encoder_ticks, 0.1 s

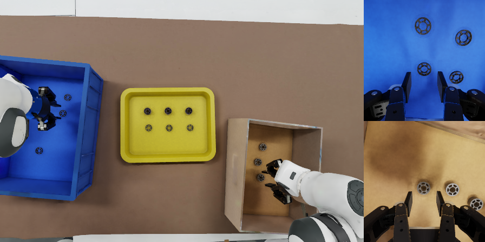R joints 31 -31 -25 -165 -3 137 -88, 322 -327 52, -4 17 -98, 98 20 -1, 43. L joints -5 8 -4 -124 1 133 -95, 553 398 48, -1 0 -100, 100 2 -1, 40. Camera 457 2 862, 8 -4 -100, 0 -100 4
2406,1697,1768,172,2014,3607,1044,43,1993,2138,2001,634,2059,3561,970,40

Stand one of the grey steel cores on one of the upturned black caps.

2410,1692,1762,166,2022,3613,1037,43,1993,2138,2001,634,2059,3561,970,40
